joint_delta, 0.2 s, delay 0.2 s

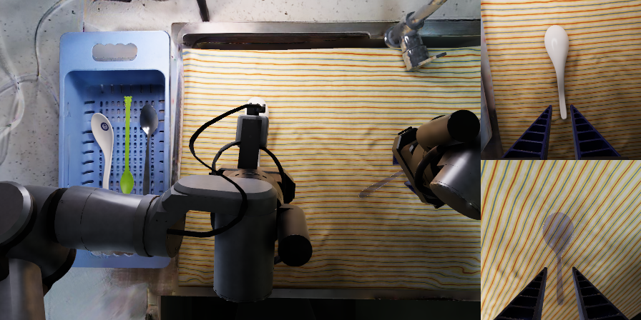R joints -40 -59 44 -111 -65 85 22, 305 -228 19, 0 0 -100, -87 -50 -1, 36. L joints -62 31 -65 -118 44 99 2, 306 21 64, 30 -2 -95, -7 -100 0, 28. Camera 296 2 870, 4 5 -100, 0 -100 -5

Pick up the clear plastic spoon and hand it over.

R500507507506510499502464 L500500500500500500500501
